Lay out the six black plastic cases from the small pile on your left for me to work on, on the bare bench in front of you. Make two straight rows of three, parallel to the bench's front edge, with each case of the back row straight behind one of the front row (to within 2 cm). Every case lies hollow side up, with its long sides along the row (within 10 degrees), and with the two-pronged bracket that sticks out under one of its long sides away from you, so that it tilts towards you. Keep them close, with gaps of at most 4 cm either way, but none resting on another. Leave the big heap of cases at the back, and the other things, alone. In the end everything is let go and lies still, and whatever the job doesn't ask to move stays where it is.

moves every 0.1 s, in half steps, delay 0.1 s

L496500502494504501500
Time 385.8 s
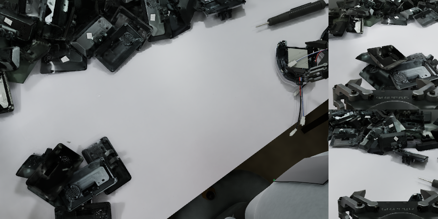C571 R592701359436556552564501577102e672663236 L431703247481559579598503521102e524670151

L493498503488508500500
L487496509474518500500
L481498512463526503500e367416456
L474492519454536502500e318376465
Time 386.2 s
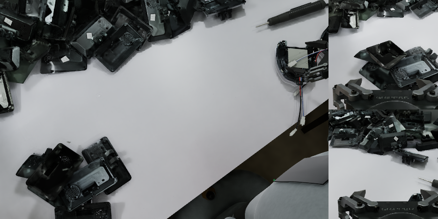C571 R592701359436556552564501577102e672663236 L429702248487568572599506512102e511664149

L472498518446542499500
L467494519446548496500
L464496515446548492500e307334577
L462496511454540490500e344350593
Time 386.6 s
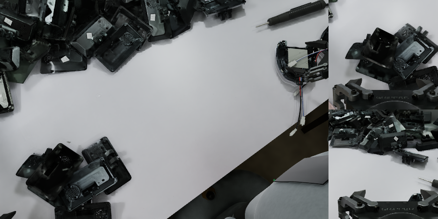C571 R592701359436556552564501577102e672663236 L424700252507590544597503478102e474638150

L469498508461536490500
L477502502474522493500
L483502501484514495500
L493504496493506496500
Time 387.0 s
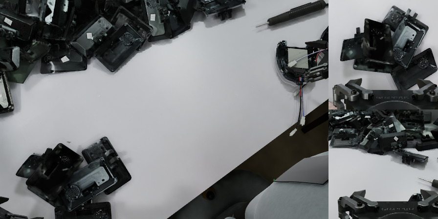C571 R592701359436556552564501577102e672663236 L419699255520596518589489456102e451616167

L495502497
hold
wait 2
L505504508496500507500
L508506514491500514500
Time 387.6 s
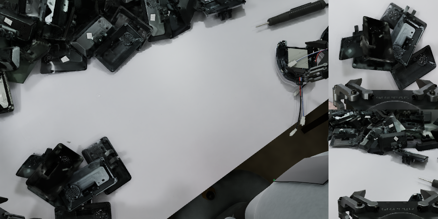C571 R592701359436556552564501577102e672663236 L418699255520597516589489456102e450614170

L519510538483504530500
L521514553483516534500
L513500517485502528500
L514502511491498514500e497302579
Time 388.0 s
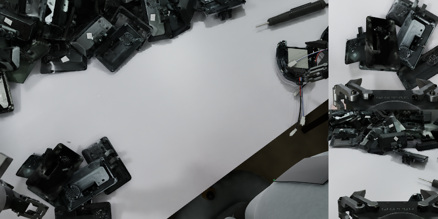C571 R592701359436556552564501577102e672663236 L420701261503600507588500453102e446608177

L524514541482494531500e507194698
L517516548466498557500e542134830
L483520504463488566500e582188845
L462528478462484568500e604276829
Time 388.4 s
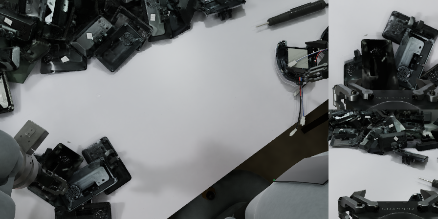C571 R592701359436556552564501577102e672663236 L431706275494600502585506447102e447580204

L452520467470486554500e596360755
L462514466480494535500e574430668
L483506478490502512500
L495502492
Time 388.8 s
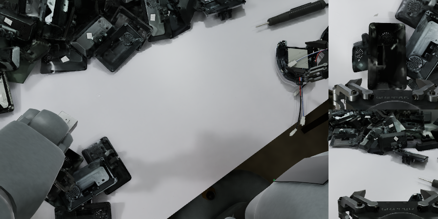C571 R592701359436556552564501577102e672663236 L425709272471595489585520451102e457558236

hold
hold
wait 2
L501506506508500495500
L501512510514502492500
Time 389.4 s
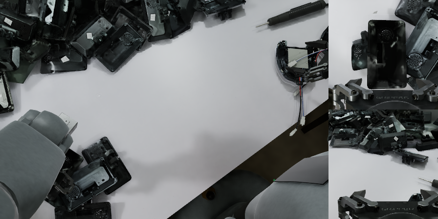C571 R592701359436556552564501577102e672663236 L424709272471595489584520450102e458558237

L498520511518504490500e500496488
L501526513522504488500e502498494
L496530507518504490500
L494534506515502491500
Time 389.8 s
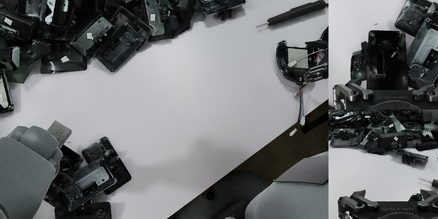C571 R592701359436556552564501577102e672663236 L425714275479598504585520450102e456560235

L491536506508502495500
L490534501
L493528503
L495524504
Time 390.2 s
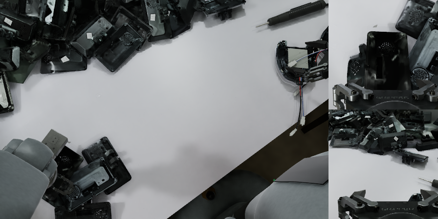C571 R592701359436556552564501577102e672663236 L424720275481598507585520450102e453564234

L495518504
L496514502
L496506502
hold
